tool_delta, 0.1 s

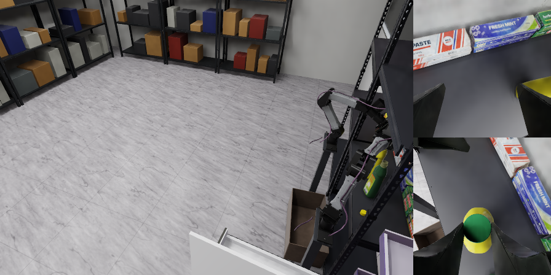R 1072 993 1211, 64 46 61, 70 -2 -72, 31. L 1184 1031 1357, 63 41 -66, -68 -14 -72, 87. Camera 1267, 0 61 79, 100 0 0

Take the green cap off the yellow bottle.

R514500495500501500469 L464523515472503508500
